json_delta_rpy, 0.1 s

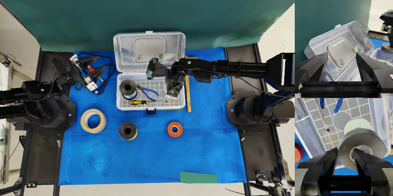R 103 -94 123, 1 6 -100, 96 -27 0, 23. L 172 204 227, 55 -84 3, -84 -55 1, 43. Camera -164 13 890, 27 0 -96, -1 -100 -1

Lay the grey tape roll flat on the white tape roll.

{"right": {"position": {"x": 1.5, "y": -0.9, "z": -0.5}, "rotation": {"roll": -0.9, "pitch": 0.2, "yaw": -0.2}, "grip": 0.00}, "left": {"grip": 0.70}}
